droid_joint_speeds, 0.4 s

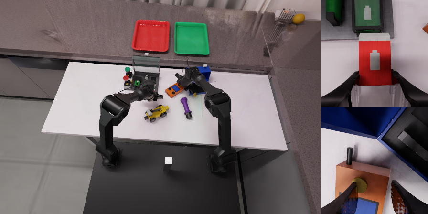R joints 21 133 -103 1 51 64, 474 -97 37, 23 11 -97, -64 -73 -24, 40. L joints -32 110 -63 24 24 -48, 375 103 49, 43 -5 -90, -8 -100 2, 34. Camera -179 37 995, 46 0 -89, 5 -100 2

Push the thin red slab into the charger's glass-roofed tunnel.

[0.00, 0.00, 0.00, 0.00, 0.00, 0.00, 0.59, 0.01, 0.07, 0.00, 0.13, -0.04, -0.16, 1.00]
